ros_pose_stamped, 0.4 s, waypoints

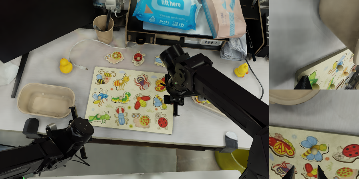R 324 -122 76, 14 7 -99, -99 2 -14, 24. L 235 147 19, 63 -14 -76, 77 17 61, 0. Camera -3 -2 850, 40 -1 -91, 3 -100 2
right_pose: {position: {x: 0.3240, y: -0.1218, z: 0.0758}, orientation: {x: -0.700, y: 0.710, z: -0.026, w: 0.074}}
right_gripper: {position: 0.0239}
left_pose: {position: {x: 0.2350, y: 0.1470, z: 0.0187}, orientation: {x: 0.623, y: 0.702, z: 0.167, w: 0.300}}
left_gripper: {position: 0.0000}

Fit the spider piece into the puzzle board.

right_pose: {position: {x: 0.3282, y: -0.1712, z: 0.0785}, orientation: {x: -0.768, y: 0.632, z: -0.057, w: 0.087}}
right_gripper: {position: 0.0246}
left_pose: {position: {x: 0.2348, y: 0.1470, z: 0.0187}, orientation: {x: 0.623, y: 0.702, z: 0.168, w: 0.300}}
